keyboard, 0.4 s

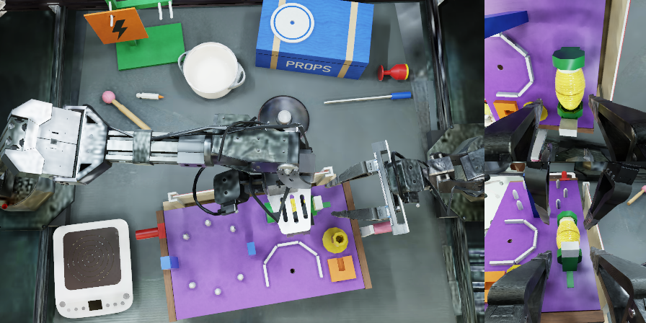R 150 755 96, -93 33 -16, -16 1 99, 41. L 79 767 84, 7 98 -19, -13 20 97, 51. Camera 949, -1 98 21, 100 1 0

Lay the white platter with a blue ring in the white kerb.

R> d9 r3 w2 L> r1
